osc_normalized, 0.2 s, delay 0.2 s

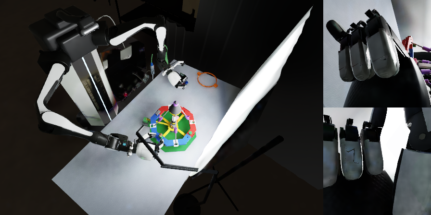R 532 -31 140, -6 100 2, -100 -6 3, 32, tips 39 97 68, 40 40 73, 23 74 8, 39 72 -5, 53 72 -17. L 344 459 37, 22 37 -90, 86 -51 0, 41, tips 29 -105 73, 30 -38 76, 20 -74 9, 32 -73 -5, 47 -73 -20. Camera 792 -290 1024, -36 40 -84, 74 67 0

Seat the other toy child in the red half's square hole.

[0.000, 0.000, 0.000, 0.000, 0.000, 0.000, 0.19, 0.000, 0.000, 0.000, 0.000, 0.000, 0.000, 0.000, 0.000, 0.000, 0.000, 0.000, 0.000, 0.000, 0.000, 0.000, -0.003, 0.003, -0.040, 0.000, 0.000, 0.000, 0.26, 0.000, 0.000, 0.000, 0.001, -0.009, -0.002, 0.000, 0.000, 0.000, 0.000, 0.000, 0.000, 0.000, 0.000, 0.000]
